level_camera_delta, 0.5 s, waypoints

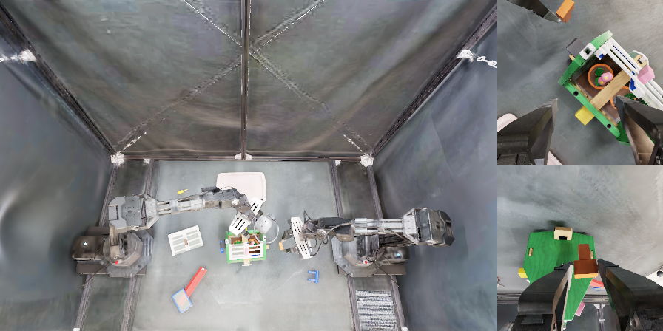R 165 1136 212, -47 88 -12, 23 -1 -97, 25. L 45 1084 265, 32 91 -25, -60 -1 -80, 61. Camera 1243, 2 90 44, 100 -3 0

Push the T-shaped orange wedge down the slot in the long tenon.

R472529522497516508475 L499500500500500500501
